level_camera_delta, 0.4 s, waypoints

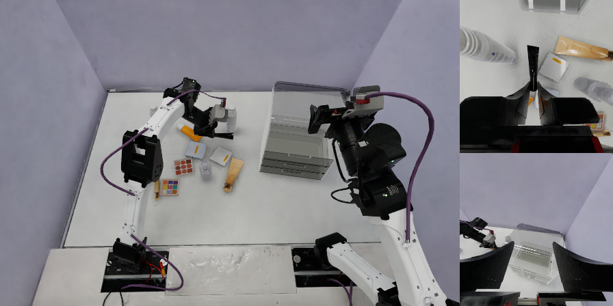R 256 502 447, -11 -7 99, 99 -5 11, 86. L -57 854 613, 69 72 1, -5 6 -100, 15. Camera 940, 1 85 52, 100 -1 0

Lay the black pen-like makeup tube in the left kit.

R500500500500500500500 L409456495506428496485
